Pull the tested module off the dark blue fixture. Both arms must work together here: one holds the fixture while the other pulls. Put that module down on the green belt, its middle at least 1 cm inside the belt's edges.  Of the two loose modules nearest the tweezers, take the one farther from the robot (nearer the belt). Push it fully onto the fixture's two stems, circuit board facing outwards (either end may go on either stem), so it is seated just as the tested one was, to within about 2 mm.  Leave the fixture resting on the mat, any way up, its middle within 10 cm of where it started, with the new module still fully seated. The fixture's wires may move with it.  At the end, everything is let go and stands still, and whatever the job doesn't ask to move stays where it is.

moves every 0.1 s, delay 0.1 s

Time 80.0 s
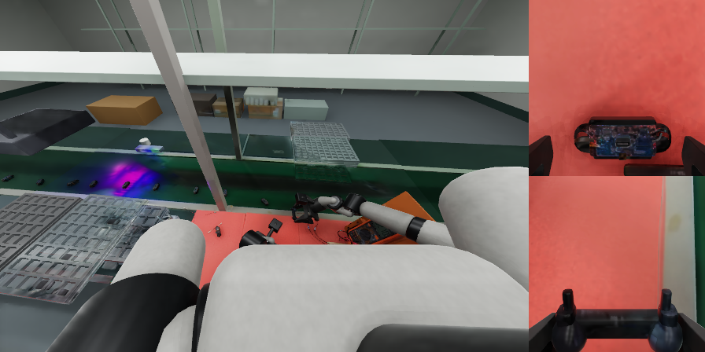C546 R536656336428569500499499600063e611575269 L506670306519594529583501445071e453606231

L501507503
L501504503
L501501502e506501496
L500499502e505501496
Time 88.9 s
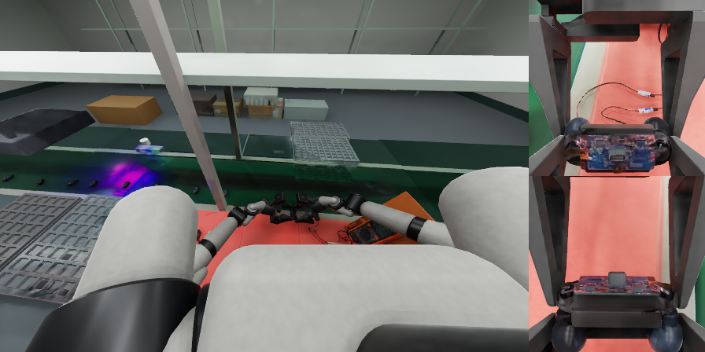C546 R537656336429570500499499600063e611575269 L535651336595533499499501400055e449601262

R499498500
R499498500
R499498500
R499498500
R499498500
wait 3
L500500499500500500517
L500500499500500500517
L500499500500500500516
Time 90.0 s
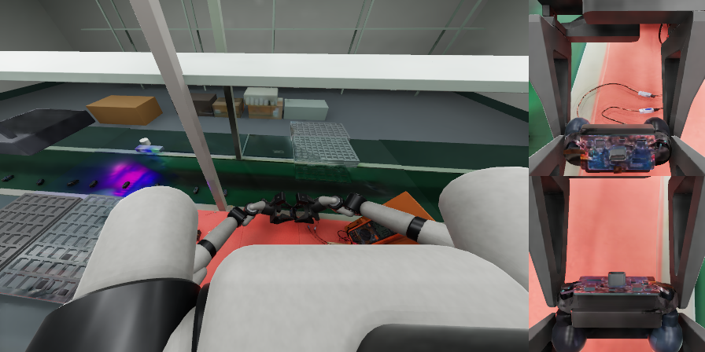C546 R536655336428569500499499600063e611575269 L535651336595532500499501400062e449601262

R504502500
R503502500
R503502500
R503502500
R503502499 L487491501500500502500
R503501499 L475483500500499503500
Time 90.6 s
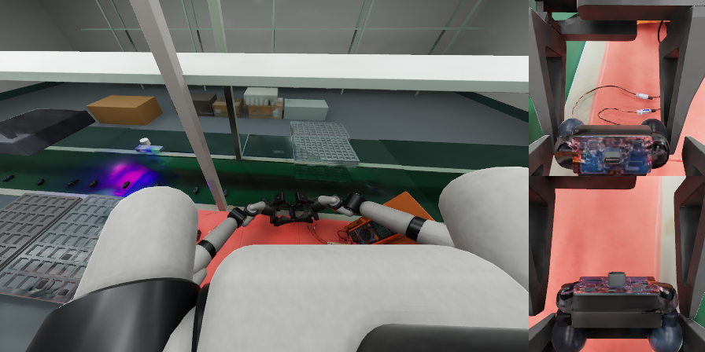C546 R535655336427569500499499600063e611575269 L534651336595533499499500400071e448600262

R503501500 L468479500500499504500
R503501500 L463484502500497507500
R502500500 L463487500499496510500
L464488500500496511500
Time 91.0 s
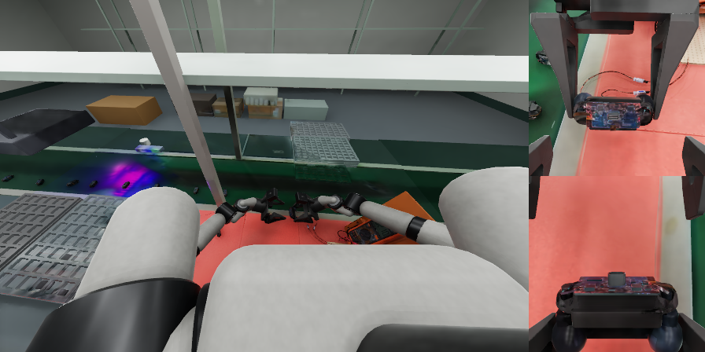C546 R535655336427569500499499600063e611575269 L523645336592539502502499400071e438595259

R504504498500500494490 L464489500499496511500
R507509496500501488490 L462489500499495512500
R505508495500500487490 L463488500499495512500
R508508498501501485490 L478493499500498507500
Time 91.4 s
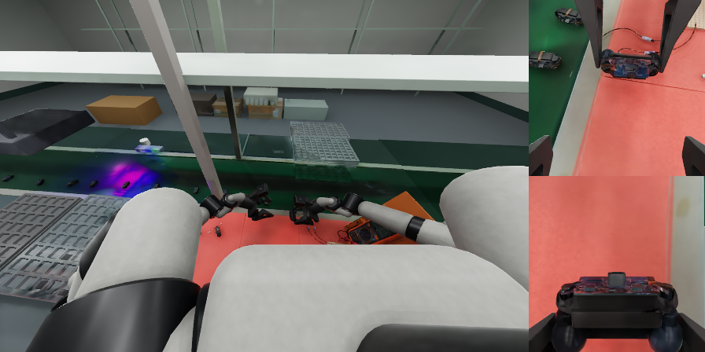C546 R536658334434576499499501600063e611575270 L509640336584553507509499400071e427586257

R511511498501501481490 L492498499
R508511496501501481490
R507511497501501481490 L500498500
R505509499502501482490 L500498499
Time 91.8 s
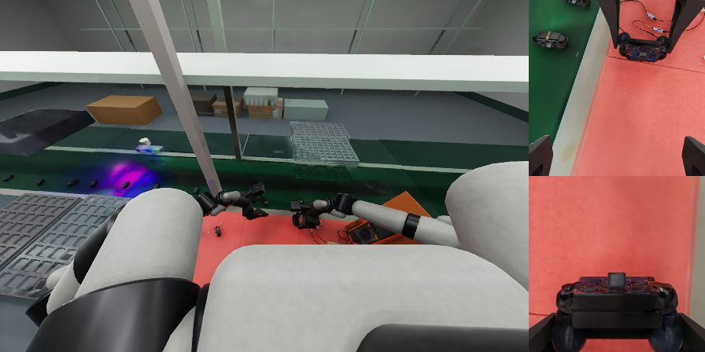C546 R542664332457590499501502600063e610573272 L505639336582557508511499401071e424582256

R505509498502500482490 L500498499
R501504500502500490490 L500498500
R500503501501500492490
R505506501501501490490
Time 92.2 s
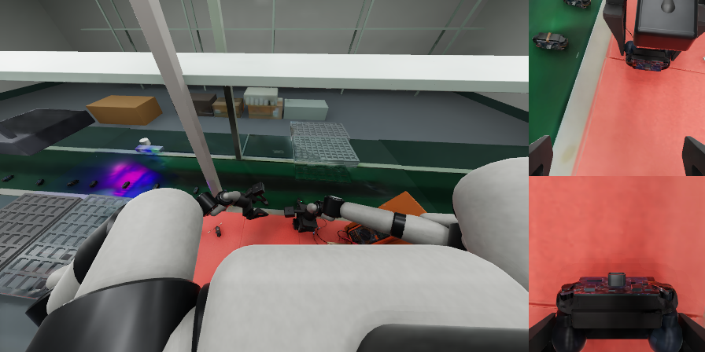C546 R543668330475597501502500600063e606575275 L505639336582557508510499401071e424582256

R503507499500500491490
R499504499500500495490
R501503502
R501504502501500498490
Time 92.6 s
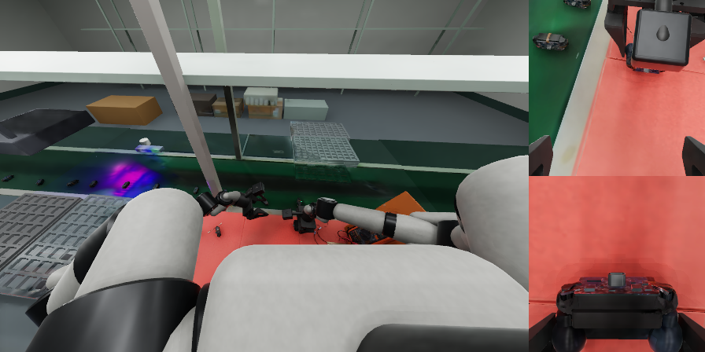C546 R544671330485599501503500600063e604576277 L505639336582557508510499401071e424582256

R502506501
R500507499500500498490
R500505499
R499503499
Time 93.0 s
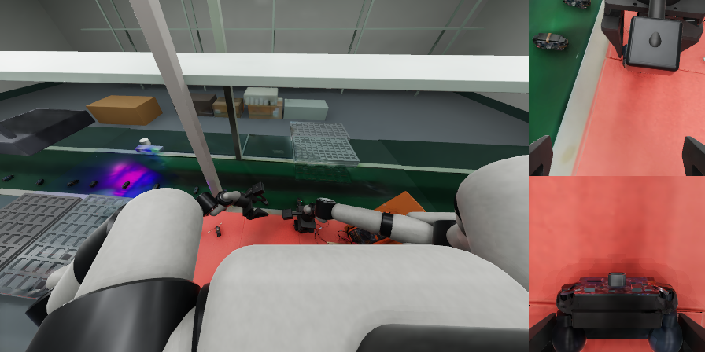C546 R545673331487599501503499600063e603577278 L505639336582557508510499401071e424582256

hold
hold
hold
hold
R500500498500499499519
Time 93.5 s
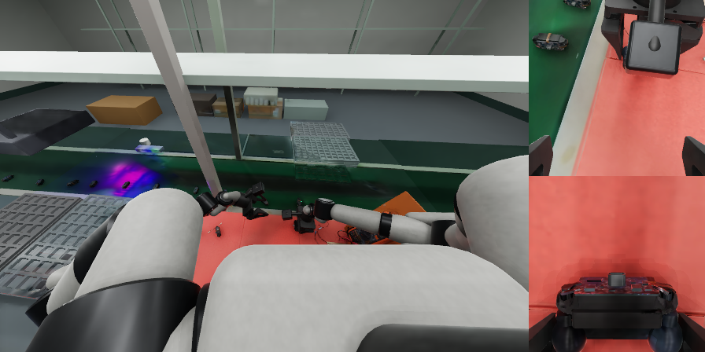C546 R545673331487599501503499600063e602577278 L505639336582557508510499401071e424582256

R500500499500499500519
R500499500500500500518
R501498502
hold
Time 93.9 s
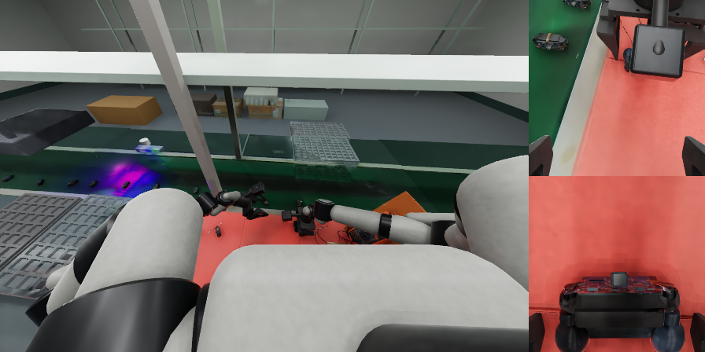C546 R545674330488599501502500600081e602577278 L505639336582557508510499401071e424582256

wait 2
R501484500
R503469500
R506459501
R511461500
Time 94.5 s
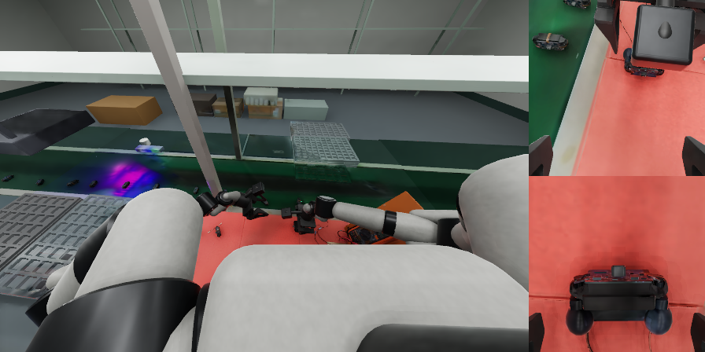C546 R544666330486599502502499600081e604574278 L505639336582557508510499401071e424582256

R509478497
R505493497
R503500496
R503501495
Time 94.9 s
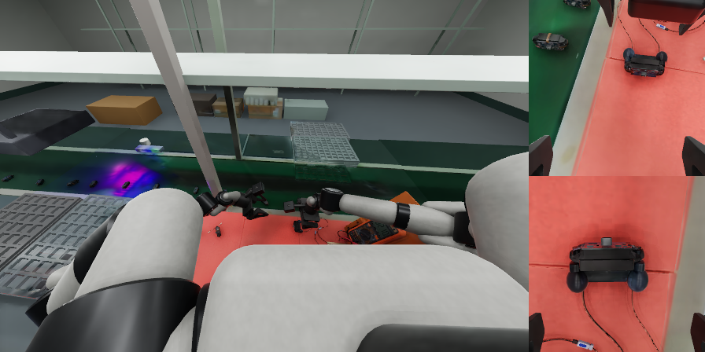C546 R545658332487599503502497600081e607569278 L505639336582557508510499401071e424582256

R503501495
R503501495
R503501496
R502500498
hold
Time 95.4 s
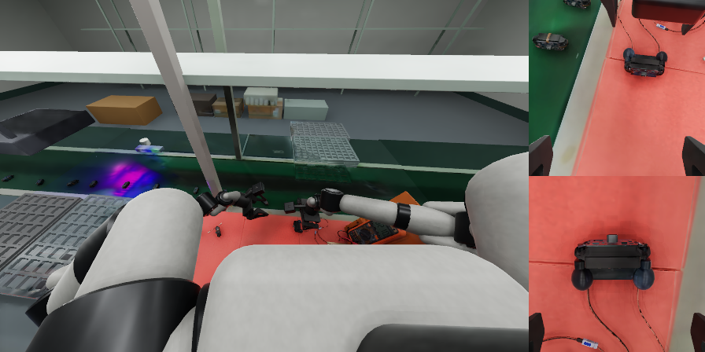C546 R546658331487599502502498600081e608568278 L505639336582557508510499401071e424582256

hold
hold
hold
hold
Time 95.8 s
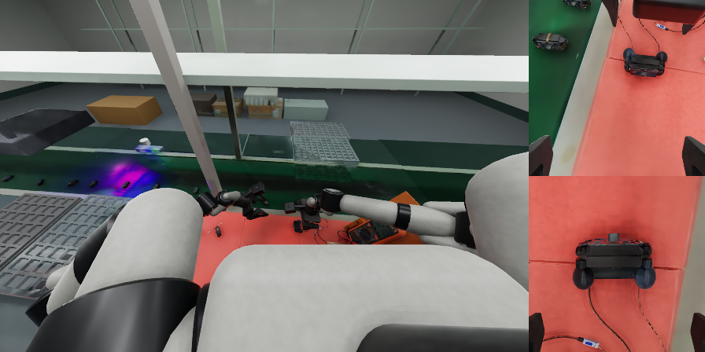C546 R546658330487599502502499600081e608568278 L505639336582557508510499401071e424582256

hold
hold
hold
hold
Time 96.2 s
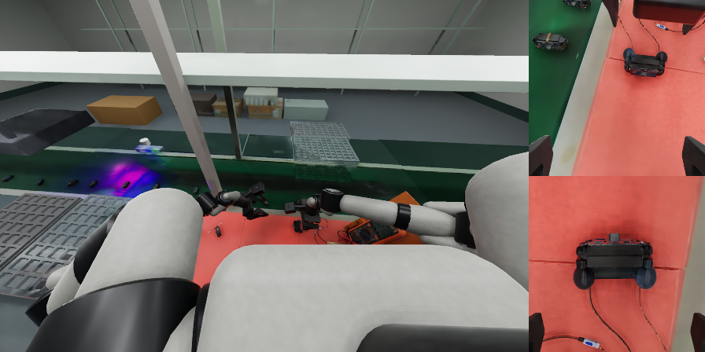C546 R546658330487599502502499600081e608568278 L505639336582557508510499401071e424582256

hold
hold
hold
hold
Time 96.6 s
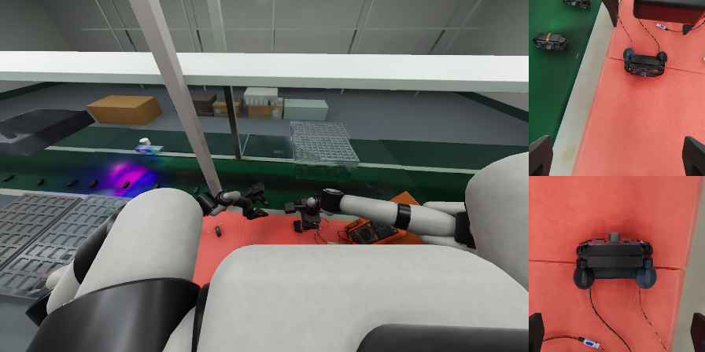C546 R546658330487599501502499600081e608568278 L505639336582557508510499401071e424582256

done
